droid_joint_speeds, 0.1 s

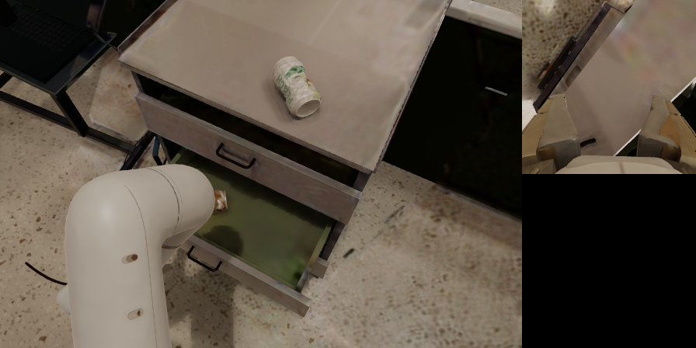R joints 31 51 61 131 -100 89 28, 447 160 383, 71 8 -70, 51 62 59, 87. Camera 279 -222 1330, 45 23 -86, 45 -89 0

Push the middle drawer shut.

[0.25, 0.01, -0.21, 0.10, 0.00, 0.00, 0.36, 0.46]
